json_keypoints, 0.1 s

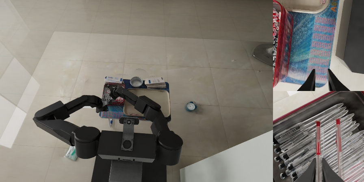R 511 203 31, 27 49 -83, 88 -48 0, 9. L 337 213 98, 7 -41 -91, -99 -17 0, 18. Camera -180 -43 1248, 52 2 -85, 7 -100 1
{"right": {"points": [479.0, 144.3, 130.5, 498.1, 210.1, 30.9, 523.7, 196.2, 30.9]}, "left": {"points": [328.9, 263.1, 207.0, 318.3, 210.2, 98.1, 356.0, 216.6, 98.1]}}

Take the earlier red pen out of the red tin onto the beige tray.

{"right": {"points": [478.5, 144.7, 165.6, 500.3, 210.9, 67.2, 521.8, 199.4, 67.2]}, "left": {"points": [328.8, 263.1, 207.0, 318.3, 210.3, 98.1, 356.1, 216.7, 98.1]}}
